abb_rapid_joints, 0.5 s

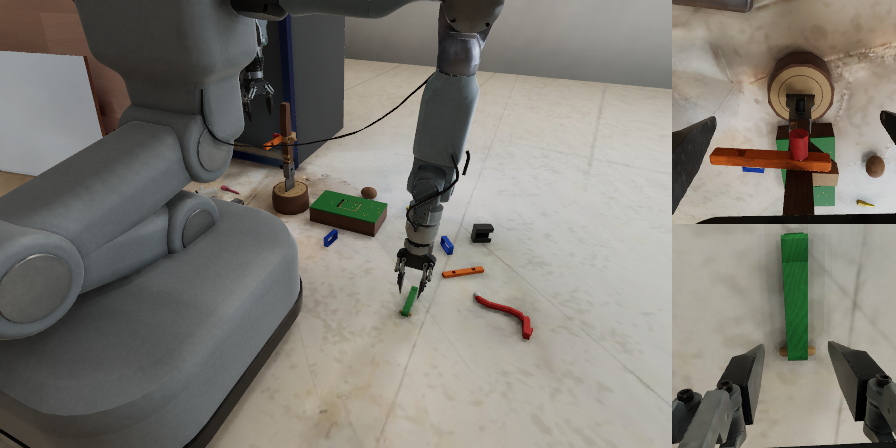R joints 12 15 -128 89 105 -12 3, 81 -518 55, -13 1 -99, -1 -100 -1, 44. L joints -54 -69 119 -97 111 -24 -35, 421 110 311, -9 -10 -99, 99 -10 -8, 101. Camera -670 -640 755, 76 33 -56, 40 -92 0
T_ROB_R: MoveAbsJ [11.8,14.8,-128.0,88.9,105.1,-12.4,2.8], vmax, fine, tool0;
T_ROB_R: g_MoveTo 44.1;
T_ROB_L: MoveAbsJ [-54.2,-69.4,118.6,-97.3,111.0,-24.2,-35.2], vmax, fine, tool0;
T_ROB_L: g_MoveTo 101.2;

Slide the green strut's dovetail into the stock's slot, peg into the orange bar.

T_ROB_R: MoveAbsJ [0.9,23.1,-125.0,82.0,111.1,-6.1,0.9], vmax, fine, tool0;
T_ROB_R: g_MoveTo 0.0;
T_ROB_L: g_MoveTo 101.4;
